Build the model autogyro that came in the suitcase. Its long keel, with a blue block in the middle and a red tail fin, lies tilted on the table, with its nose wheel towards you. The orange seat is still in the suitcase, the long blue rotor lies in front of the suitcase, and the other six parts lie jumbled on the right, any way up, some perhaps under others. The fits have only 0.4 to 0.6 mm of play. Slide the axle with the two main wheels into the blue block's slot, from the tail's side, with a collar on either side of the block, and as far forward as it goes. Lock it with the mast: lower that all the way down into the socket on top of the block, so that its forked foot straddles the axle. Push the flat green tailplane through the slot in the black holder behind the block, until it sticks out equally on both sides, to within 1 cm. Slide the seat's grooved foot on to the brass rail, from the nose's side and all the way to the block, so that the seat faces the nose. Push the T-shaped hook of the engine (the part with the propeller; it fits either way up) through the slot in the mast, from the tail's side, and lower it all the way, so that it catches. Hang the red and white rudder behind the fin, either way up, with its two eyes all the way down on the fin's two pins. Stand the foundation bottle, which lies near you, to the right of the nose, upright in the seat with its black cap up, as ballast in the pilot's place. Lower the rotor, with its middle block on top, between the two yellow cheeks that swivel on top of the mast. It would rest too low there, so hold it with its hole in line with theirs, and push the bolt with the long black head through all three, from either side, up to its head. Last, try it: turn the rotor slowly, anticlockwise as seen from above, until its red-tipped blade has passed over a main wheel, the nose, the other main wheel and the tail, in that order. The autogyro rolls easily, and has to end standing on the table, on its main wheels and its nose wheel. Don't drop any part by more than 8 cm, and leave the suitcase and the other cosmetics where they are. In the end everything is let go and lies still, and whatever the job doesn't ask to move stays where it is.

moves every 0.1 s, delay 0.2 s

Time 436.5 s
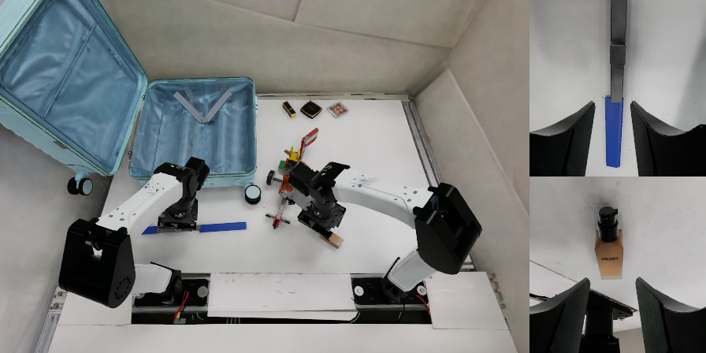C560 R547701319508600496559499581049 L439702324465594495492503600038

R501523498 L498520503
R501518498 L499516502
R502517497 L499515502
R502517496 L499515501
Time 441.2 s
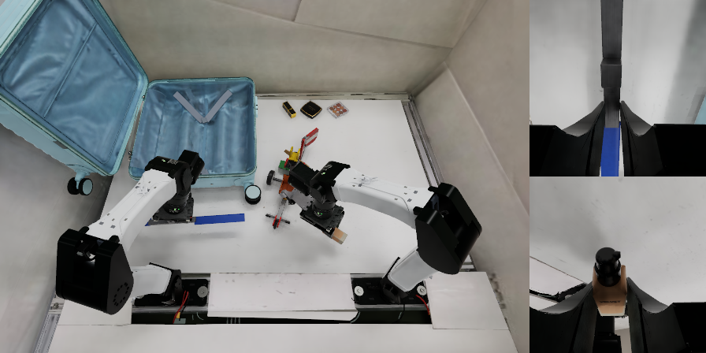C560 R546700319508600494559500581028 L438694325465594497493501600016

hold
R498498506508501501490
R496496511516502501490
R493492516524503502490
R492492518528504502490
R493494519528505503490
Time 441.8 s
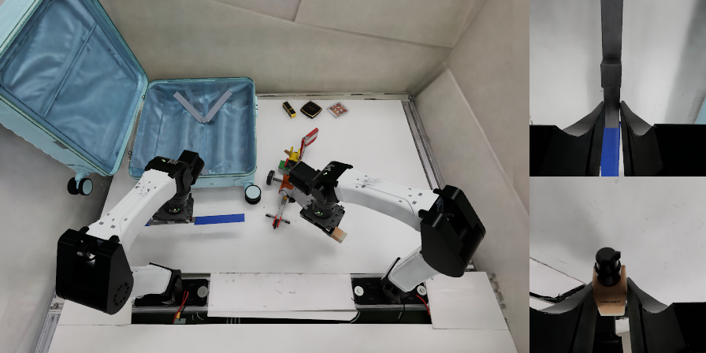C560 R545697320505600504561494579028 L438694325465594496493501600016

R494494522528507503490
R493492523529508505490
R491489524530509506490
R489486523530510508490
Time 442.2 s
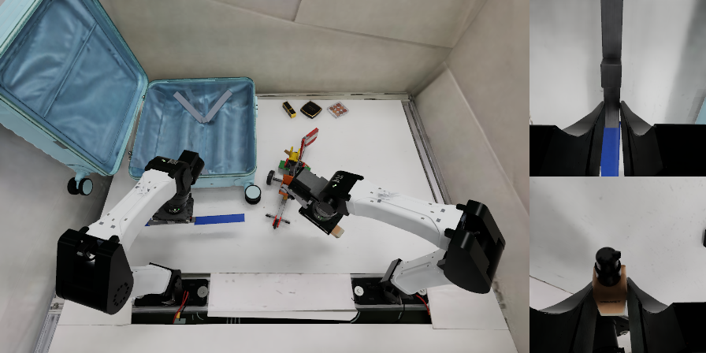C560 R543693323501596526564479574028 L438694325465594496493501600016

R489483523530511510490
R488483524529512511490
R487482526529513511490
R485484529528515511490
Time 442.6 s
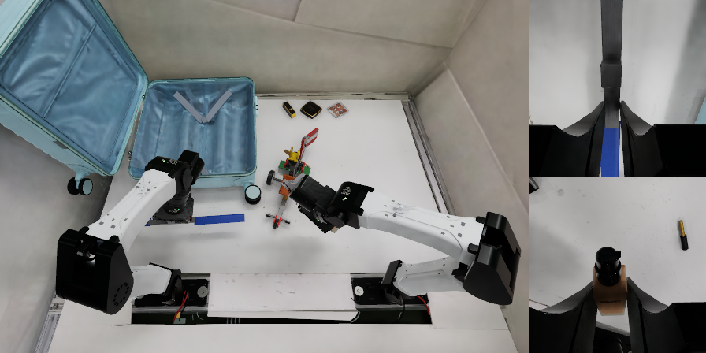C560 R541689326496589546570470564028 L438694325465594496493501600016

R483485532528517510490
R482487534528518510490
R480489536528520510490
R479491536528520510490
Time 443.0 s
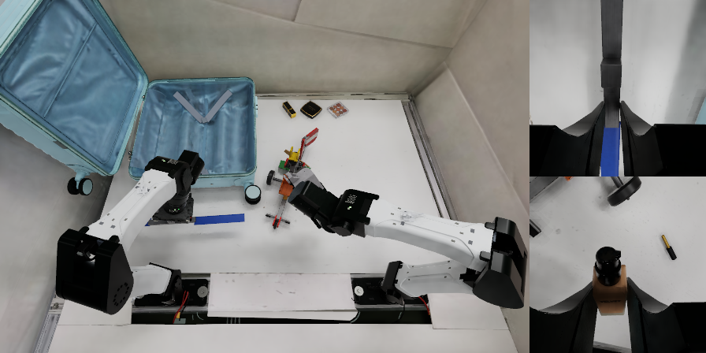C560 R537683332494575566581465547028 L438694325465594497493501600016

R479491536528521510490
R478487534528521512490
R478483533529521513490
R478480531530520514490
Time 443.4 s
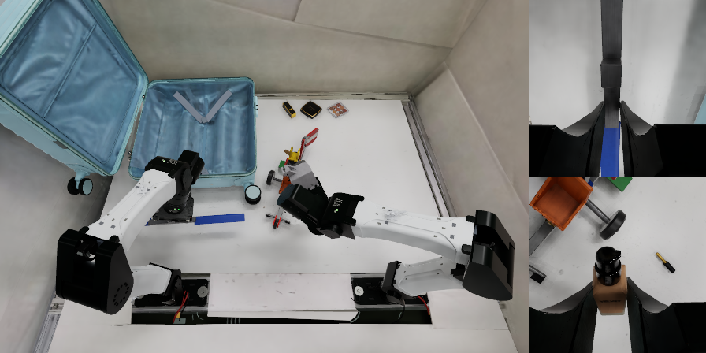C560 R532683339502561579589464526028 L438694325465594497493501600016

R477477529531520515490
R479477526531520516490
R480477523531519517490
R482478520531519517490
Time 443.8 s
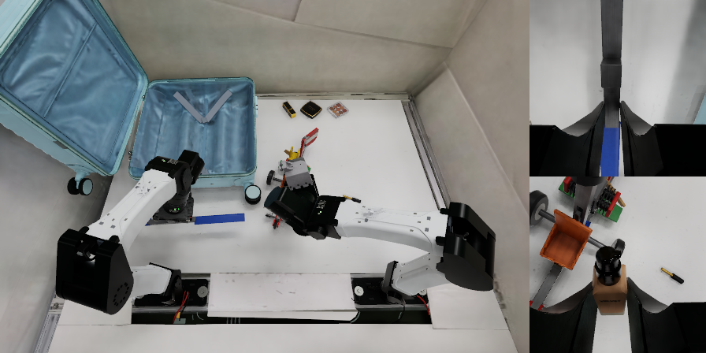C560 R526681345509545589595470506028 L438694325465594497493501600016

R484478518531519517490
R485481515528517515490
R486484513525515514490
R490487510520512511490
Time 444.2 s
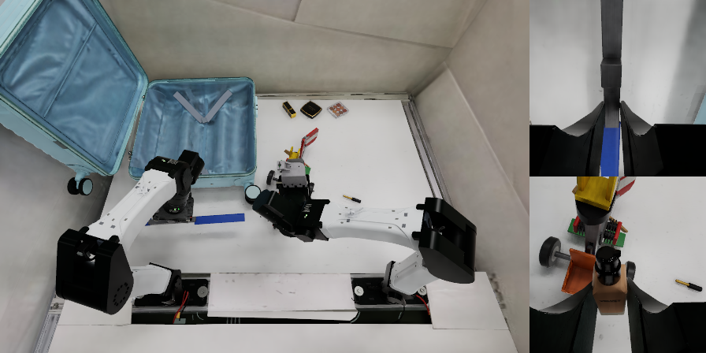C560 R522678350517528595598482488028 L438694325465594497493501600016

R492490508516510509490
R493493507513508506490
R493496507512508505490
R494499507511507504490
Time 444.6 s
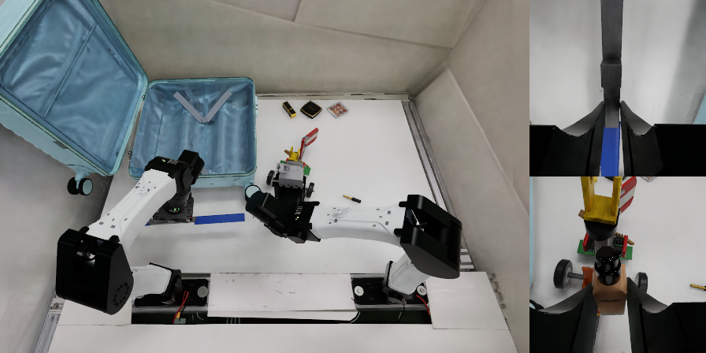C560 R519677352521519596598492480028 L438694325465594497493501600016

R496498506510506503490
R498496504508506502490
R501496502507506501490
R504499501506506499490
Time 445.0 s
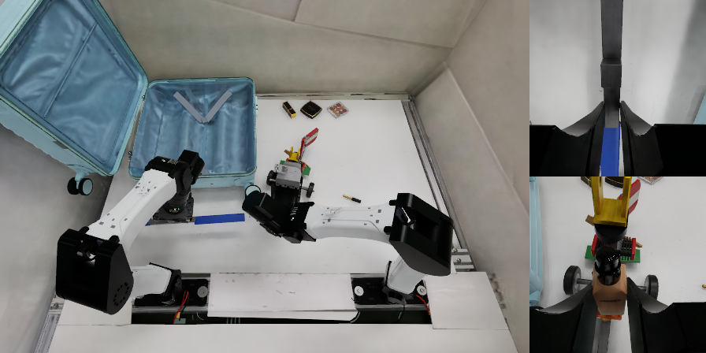C560 R517677353522516596598497479028 L438694325465594497493501600016

R504499501506505498490
R504499501506505498490
R504500500505504498490
R504500499503503498490
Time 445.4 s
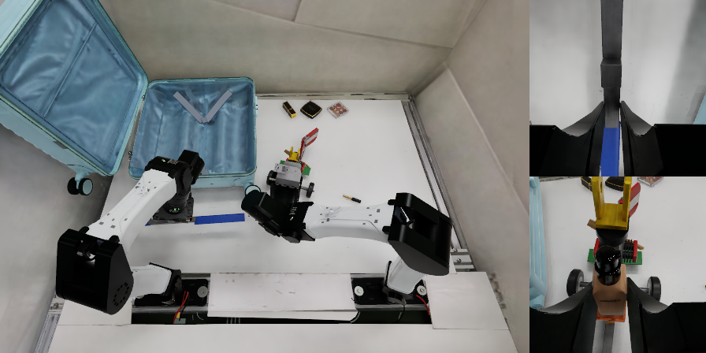C560 R516677354523514596597499477028 L438694325465594497493501600016

R504501498502502498490
R503502498
R502503498
R501503499
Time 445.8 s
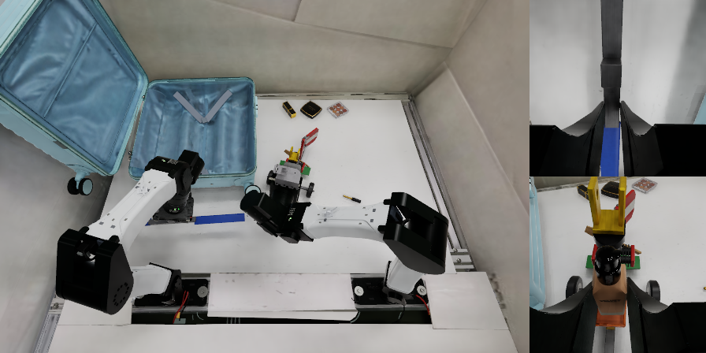C560 R517676354527510596596499473028 L438694325465594497493501600016

R500502500
hold
hold
R499502501
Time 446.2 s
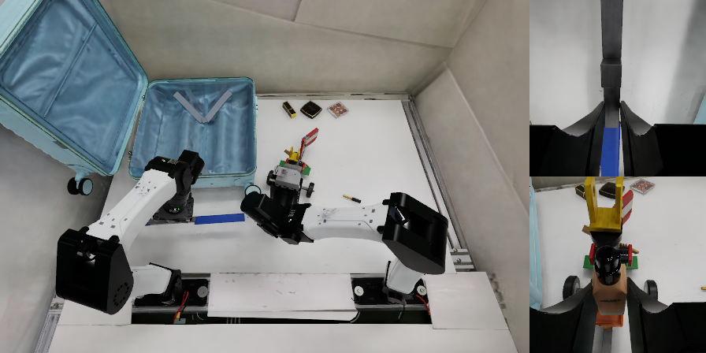C560 R517676354527510596596498473028 L438694325465594497493501600016

R498503502
R498504502
R497505503500498501490
R497505504
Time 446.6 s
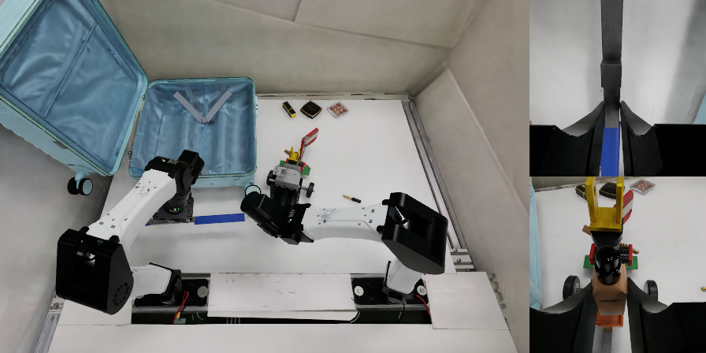C560 R517677354527510596596498473028 L438694325465594497493501600016

R497505505
R495502506500498503490
R495503506500498503490
R496506506500498502490
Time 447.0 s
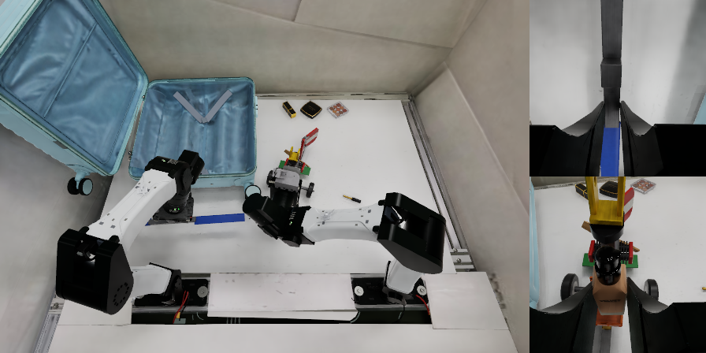C560 R517678354526509596597497474028 L438694325465594497493501600016

R497508506
R497510506
R497506506499498503490
R496503505499498503490
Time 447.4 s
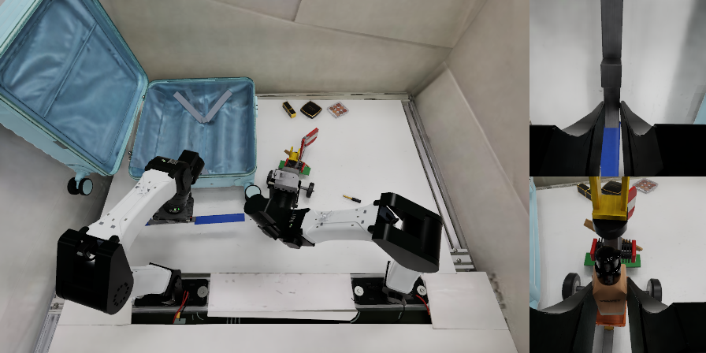C560 R517680354525508596597497475028 L438694325465594497493501600016

R496501504499498503490
R497501504499498502490
R497501504498498502490
R497501504
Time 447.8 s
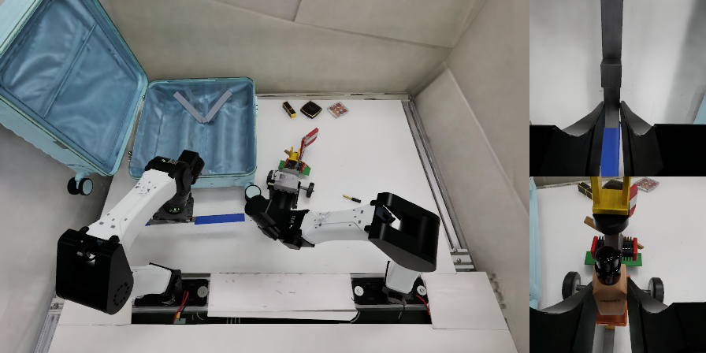C560 R516681355525508596597498475028 L438694325465594497493501600016

R498501504
R498500503
R498499502
R498498501
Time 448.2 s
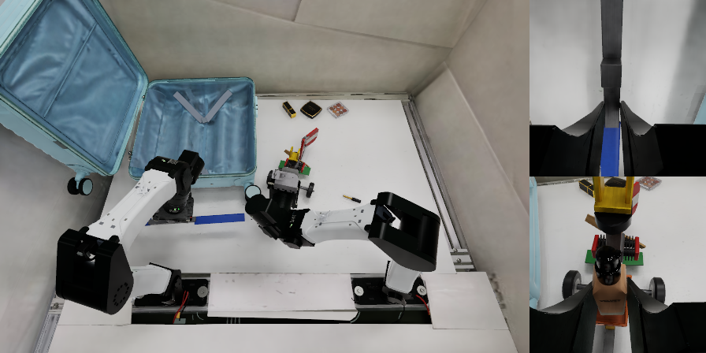C560 R516682355524510597597497476028 L438694325465594497493501600016

R498497500
R498496501
R499496501
R499496501
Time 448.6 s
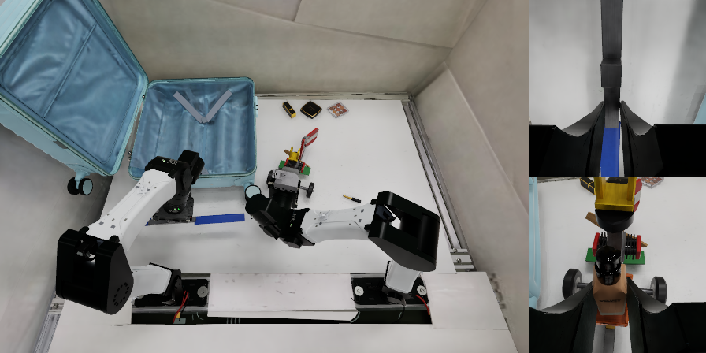C560 R516682355523511597597497477028 L438694325465594497493501600016

R499497500
R500497500
R500497500
hold
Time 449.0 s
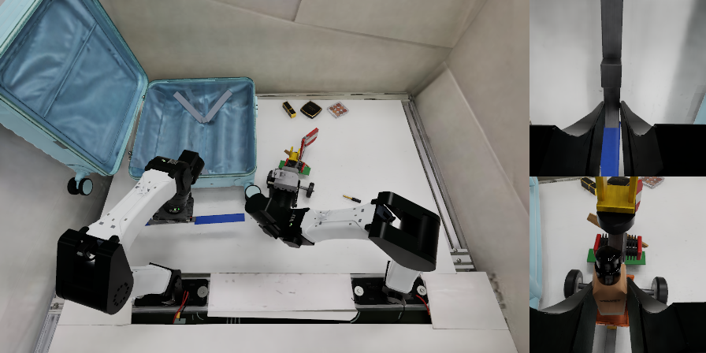C560 R516682356523511597597498477028 L438694325465594497493501600016

hold
R501502501501501501490
R502505501502502501490
R502508502
R503512503502502500490
R505513503501502498490
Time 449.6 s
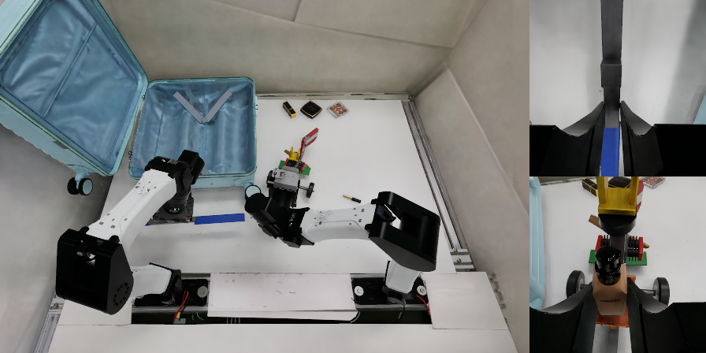C560 R515681356523510597597501477028 L438694325465594497493501600016

R507516503500502497490
R509516502500502496490
R509519501499502495490
R509521500499501494490
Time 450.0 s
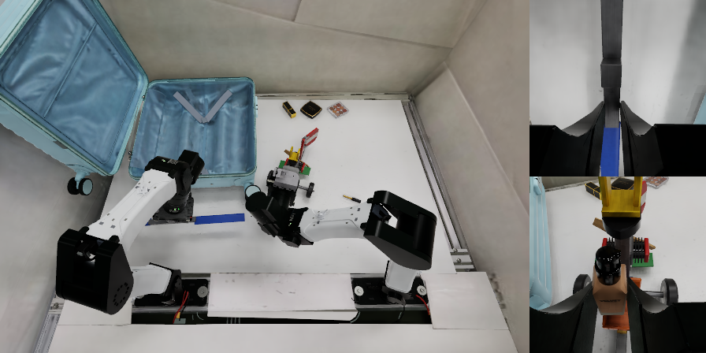C560 R514682357523509597597505476028 L438694325465594497493501600016

R509521499498501493490
R509521499497500493490
R508521499497500492490
R508521498496500492490
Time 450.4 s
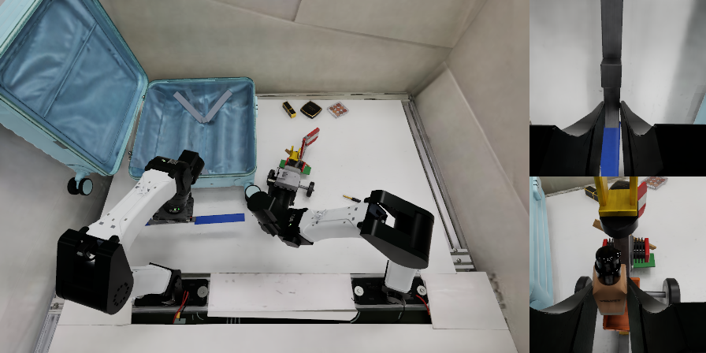C560 R515682358525508597596508475028 L438694325465594497493501600016

R508521498496500492490
R508521498496500492490
R508520498496499491490
R507520498496499491490
